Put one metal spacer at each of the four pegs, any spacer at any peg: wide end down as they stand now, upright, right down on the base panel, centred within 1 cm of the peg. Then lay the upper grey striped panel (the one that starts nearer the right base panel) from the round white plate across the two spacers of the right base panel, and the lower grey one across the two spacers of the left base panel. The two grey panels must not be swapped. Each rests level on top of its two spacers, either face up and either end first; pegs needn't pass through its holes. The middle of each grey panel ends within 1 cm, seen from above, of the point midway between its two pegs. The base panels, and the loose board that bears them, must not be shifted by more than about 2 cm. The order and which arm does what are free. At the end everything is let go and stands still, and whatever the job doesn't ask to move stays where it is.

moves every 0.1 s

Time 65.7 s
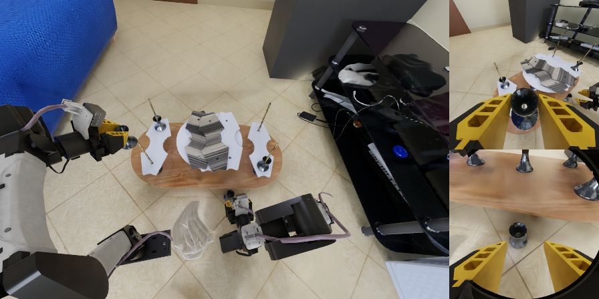C560 R530689296486550586598495519057 L436603325557541571578499438035

R488495500511500508500
R488493500510499508500
R489491500509499506500
R489489500509498506500
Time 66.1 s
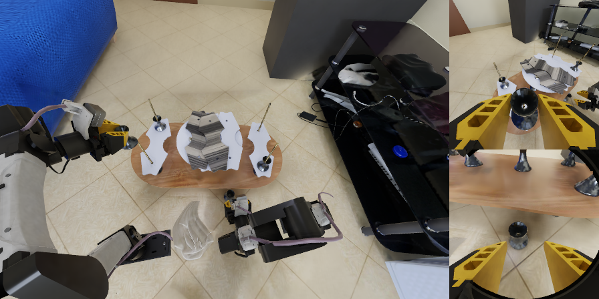C560 R529690296487548587599496516057 L437603324558541571578498437035

R489489500508498506500
R490489500508497505500
R490489500508497505500
R491490500507497504500
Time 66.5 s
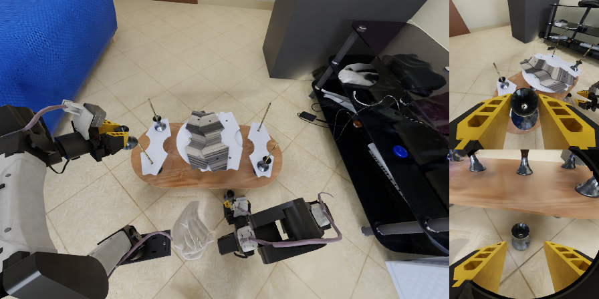C560 R528689296485545588598498517057 L437603324558541570578499437035

R494492501506498503500
R496494501504499502500
R498497500
hold
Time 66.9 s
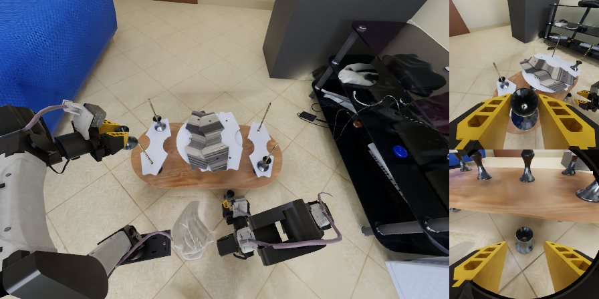C560 R526687296483541590598500518057 L437603324558541570578498437035

hold
hold
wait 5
R500503503 L501500501
R499506505 L502500503
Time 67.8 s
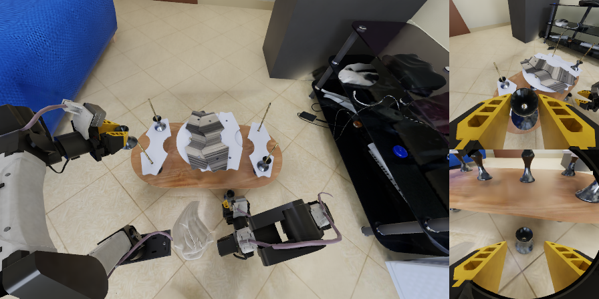C560 R526687296483540590598501519057 L436603325557541571578499437035

R498511512 L504500505
R499516519500500497500 L507500508
R503516525501500493500 L509501509
R507514526503499490500 L510503507498499498490
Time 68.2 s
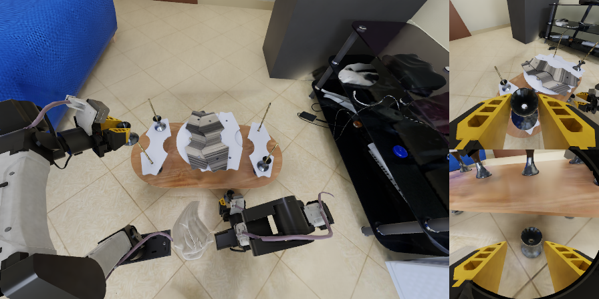C560 R522693300481542589598508518057 L438602328557541571577502436035

R508508519503499490500 L507505504497498498490
R508505516503499490500 L506509501497498497490
R506503516502499493500 L505511500497498498490
R506502514502499495500 L506511498497499498490
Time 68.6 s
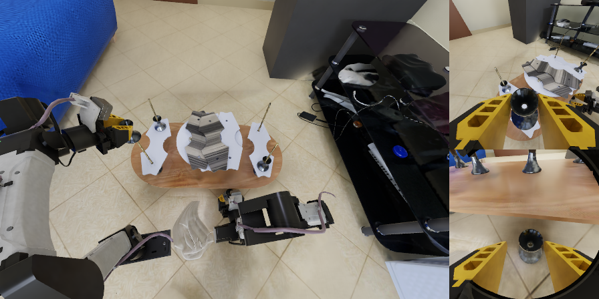C560 R522694304481541589598505519057 L439603329557541571578501437035

R508502512502500493500 L505509497497500498490
R508501509501500493500 L504508496
R506500508501500496500 L504508497
R505500507 L504508497
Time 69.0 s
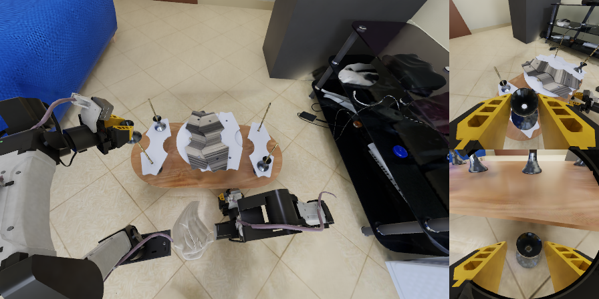C560 R522695306482541589598501520057 L439603330557541571578500438035

R506500506 L504510497
R507500505501501497500 L504511496
R507500505 L504512496
R507500505 L504512497
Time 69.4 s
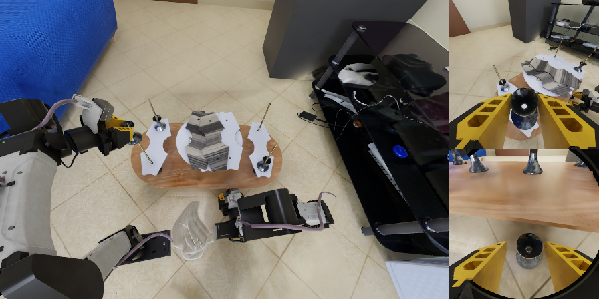C560 R522695306482541589598500520057 L439604329557542571578500438035

R507500505500501498460 L504512498
R504500503500500498460 L504513497
R501500501500500499463 L504513497
R499500500500500500465 L505513497
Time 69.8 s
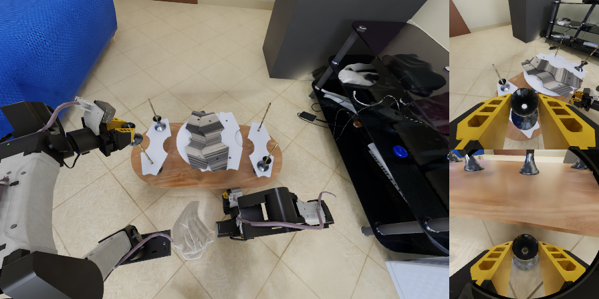C560 R524695307483541590598498519036 L439606330557541571578500438035

R499500499500500501465 L504510497
R498500500500500501465 L505509497
L504508497
L504508497
L504508497
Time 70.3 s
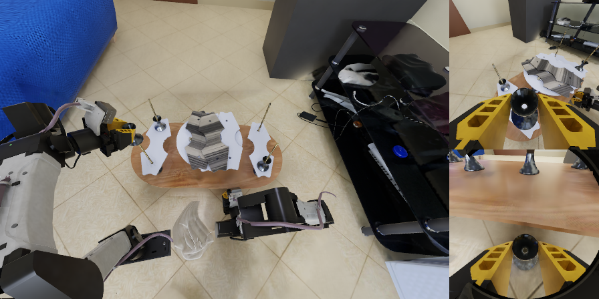C560 R524695307483541590598498519036 L439606330557541571578500437035

L504508497
L504507496
L503507497
L501504499
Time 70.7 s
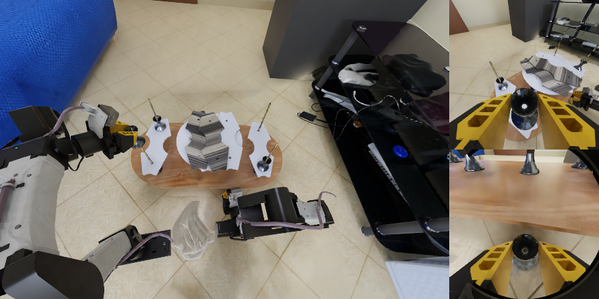C560 R524695307483541590598499519036 L440609329557542570578498437035

hold
L500498500
L500498500
L500498500
L500498500
L500498500
L500498500
L500498500
L500498500
L500498500
R500498497 L500502500502500500490
R500496494 L499506499503500499490
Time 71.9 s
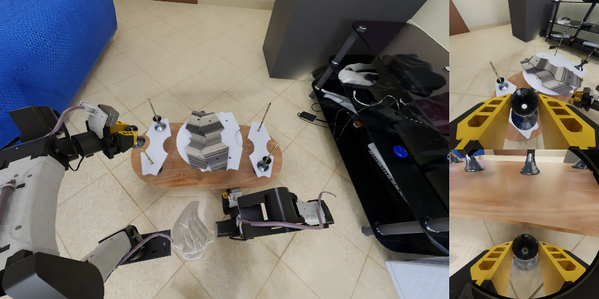C560 R524695307484541590598498519036 L440609329557541571578500437035

R500493486 L499517497503500497490
R500490478 L499526496503500494490
R496478472496498505490 L499531495503500493490
R493466471494498508490 L498532494503500491490
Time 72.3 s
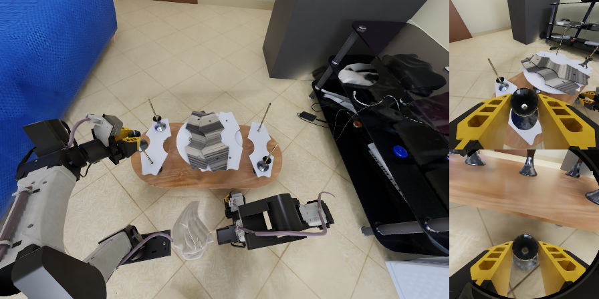C560 R527692302486540590597488520036 L439617329558536573578503437035

R492455478492497509490 L499530494501500493490
R494453485491497508490 L500528495499500493490
R502454491491496504490 L499527497499500495490
R505470494494496500490 L499521498497500495490
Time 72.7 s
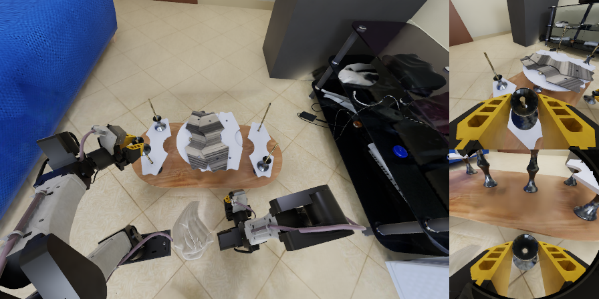C560 R524677299480545587597498523036 L440624328559531574578503437035

R508471497494495498490 L499524497496500495490
R512469500495494495490 L498525498498500496490
R513460502494493496490 L498531498497499496490
R510457504494493497490 L499533497496499496490
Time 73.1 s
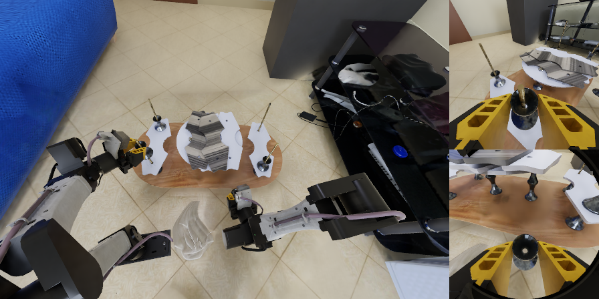C560 R526665299476549584596498528036 L440631328560531574577503437035

R513459508495493496490 L499532497496499496490
R515462509495493495490 L499532497496499497490
R515464511495492494490 L499530497496499497490
R515465512495492495490 L499528497497499497490
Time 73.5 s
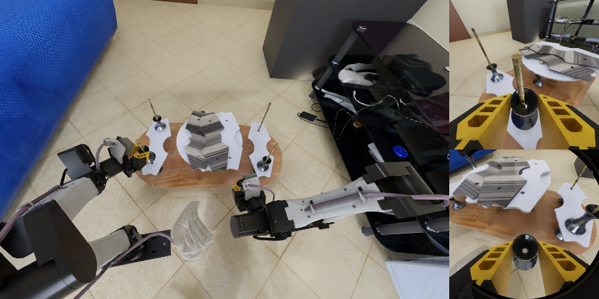C560 R530651303473553581595499532036 L440639328560531574577503437035

R514466513496491495490 L499527497497499497490
R512479508497492494490 L499522496496499496490
R510480509497492494490 L499519496496499496490
R509478513496491494490 L499516497497499497490
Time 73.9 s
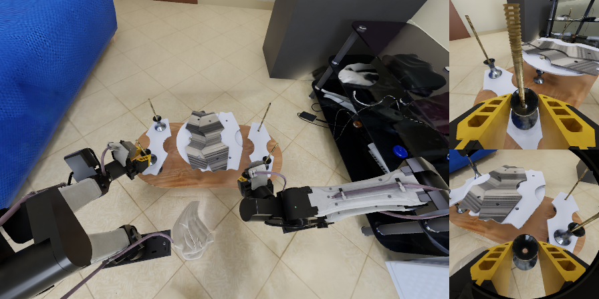C560 R533641308471555578593497536036 L440644328560531574577502437035

R508468517496491497490 L499517497497499497490
R503472510497491499490 L499515497497499497490
R499471511498490499490 L499513496497500497490
R498470515497490499490 L499511496497500497490
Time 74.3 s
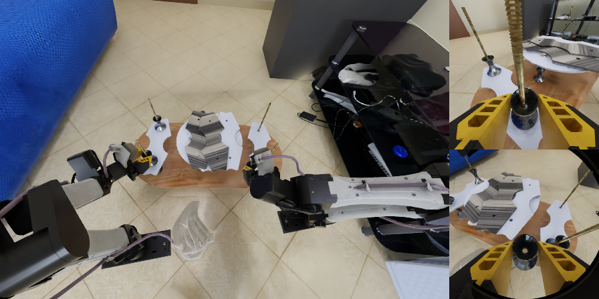C560 R536633315470557576592496540036 L440646328560531574577501437035

R499464521498490501490 L499511497497499498490
R496470513498489501490 L499509497
R496472514499488501490 L499508497
R495471518499488502490 L499508497498499498490
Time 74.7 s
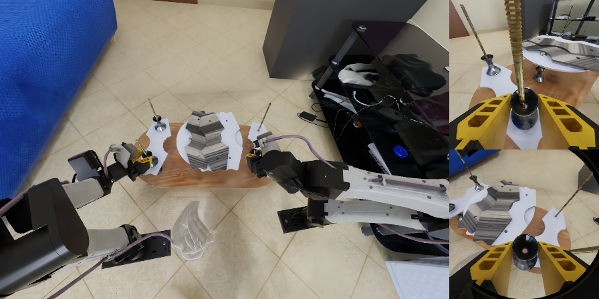C560 R538625324468558575590495543036 L440647328560531574577501437035

R496465523499488504490 L498508497
R494468515500487505490 L499508497497499498490
R495470515500486505490 L499506497498499498490
R498471518501485505490 L499503498
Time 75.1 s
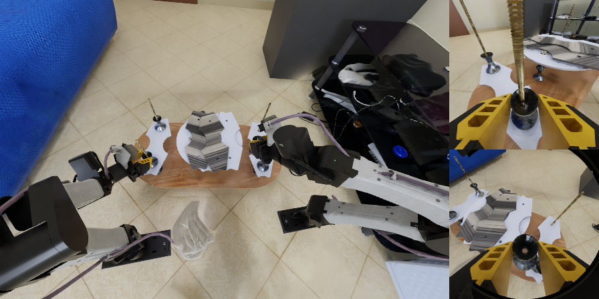C560 R540618333464558573589496546036 L439648328560531574578500437035

R501467524502485505490 L500503499
R496472515502485505490 L500502499
R497475514502484504490 L501501499499501499524
R501477516501484505490 L501500499499501499524
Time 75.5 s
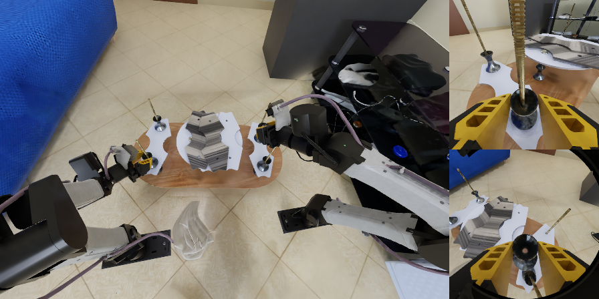C560 R545612343459557572586497551036 L439649327560531574578499437048

R507473522502485505490 L500500499500501499520
R499476512503485505490 L499498501
R500477510503483505490 L498498500
R505478513504483506490 L497496499
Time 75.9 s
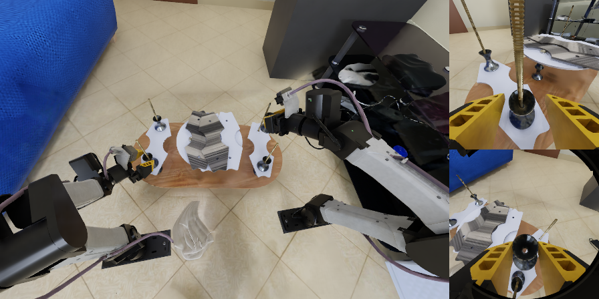C560 R551608352455556570583498555036 L440649327561531573578496437058

R513475520504484506490 L496495498
R502479509504484506490 L496494500502500503500
R500478509505482506490 L494489500504500504500
R504479512505481507490 L492485498504500504500
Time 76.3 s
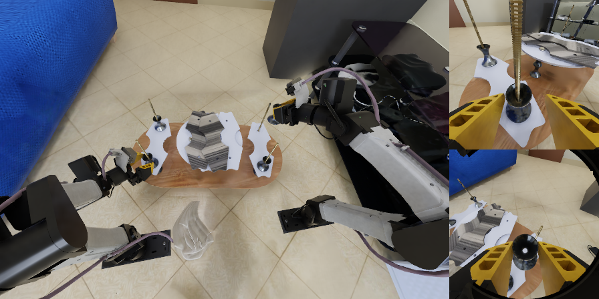C560 R558605360449553568580499561036 L439651324561533572578491438058

R511477519506481507490 L490482498505501505500
R503480510505482506490 L490482502507502506500
R495480508506481506490 L491482505509502507500
R491481508506481507490 L493484504508501506500
